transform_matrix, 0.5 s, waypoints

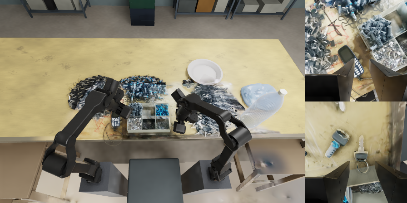R 274 -130 48, 0 14 -99, -98 21 3, 40. L 309 197 164, 38 -13 -92, -48 -87 -8, 22. Camera -121 38 908, 53 -3 -85, -2 -100 2
right matrix: -0.214 -0.977 -0.003 0.274 -0.967 0.212 0.141 -0.130 -0.137 0.033 -0.990 0.048; gripper: 0.040
left matrix: 0.792 -0.479 0.379 0.309 -0.468 -0.874 -0.128 0.197 0.393 -0.076 -0.916 0.164; gripper: 0.022

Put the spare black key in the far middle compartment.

right matrix: -0.210 -0.978 -0.003 0.275 -0.969 0.208 0.131 -0.125 -0.128 0.030 -0.991 0.014
left gripper: 0.023
